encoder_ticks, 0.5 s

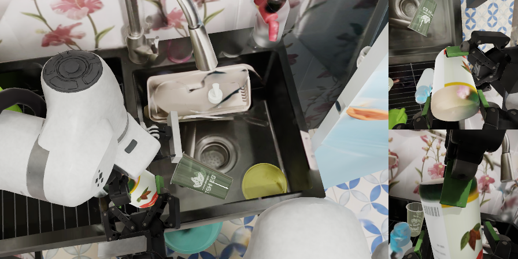R joints 75 23 6 -147 -101 88 151, 328 56 351, 100 0 2, -1 -94 34, 88. L joints -14 -21 -19 -147 -12 123 63, 322 78 412, -9 -1 -100, -99 -5 9, 69. Camera 70 -13 1226, 37 -6 -93, -17 -99 0
2899,2308,2112,378,903,3054,3761,88,1889,1811,1829,370,1915,3449,2766,69

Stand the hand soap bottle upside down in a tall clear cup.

2946,2307,2158,368,990,3026,3766,88,1938,1946,1843,512,2039,3445,2807,29
